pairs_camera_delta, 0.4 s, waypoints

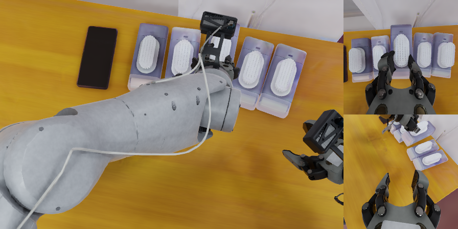R 241 52 741, -61 -32 73, 66 -71 24, 61. L 105 -128 868, 17 -46 87, 97 21 -7, 33. Camera 882, 0 -33 -95

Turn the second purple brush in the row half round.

R: position x=-1 y=+0 z=+0 grip=+1 | L: position x=+0 y=+7 z=+21 rotation rx=+0.6 ry=+0.2 rz=+0.0 grip=-33
